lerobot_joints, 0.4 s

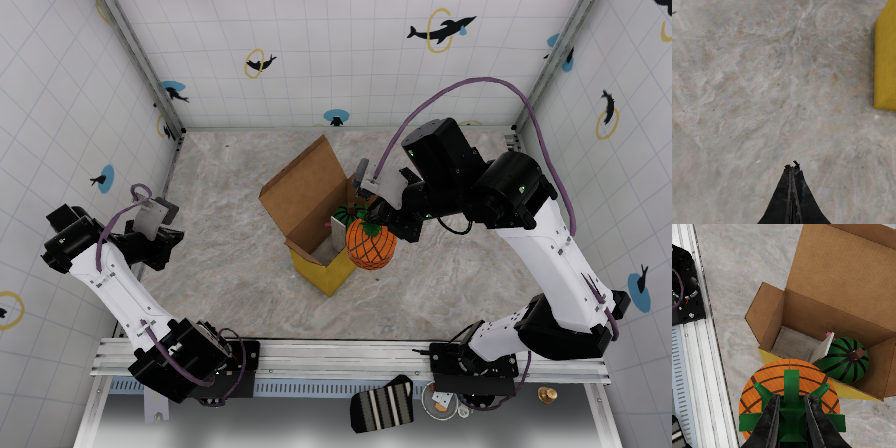R joints 51 82 120 -86 -13 -21, 166 -53 404, 24 63 -74, 95 -29 7, 13. L joints 47 62 69 -86 43 72, 198 352 262, 61 -35 -71, -49 -87 1, 0. Camera -165 -14 946, 50 4 -87, 2 -100 -3
{"right_j1.pos": 51.0, "right_j2.pos": 82.4, "right_j3.pos": 119.5, "right_j4.pos": -86.3, "right_j5.pos": -13.1, "right_j6.pos": -20.5, "right_grip.pos": 14, "left_j1.pos": 46.6, "left_j2.pos": 62.1, "left_j3.pos": 69.4, "left_j4.pos": -86.0, "left_j5.pos": 43.3, "left_j6.pos": 72.1, "left_grip.pos": 0}

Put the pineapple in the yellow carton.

{"right_j1.pos": 50.6, "right_j2.pos": 85.5, "right_j3.pos": 120.7, "right_j4.pos": -89.1, "right_j5.pos": -17.9, "right_j6.pos": -22.0, "right_grip.pos": 0, "left_j1.pos": 46.6, "left_j2.pos": 62.1, "left_j3.pos": 69.4, "left_j4.pos": -86.0, "left_j5.pos": 43.3, "left_j6.pos": 72.1, "left_grip.pos": 0}
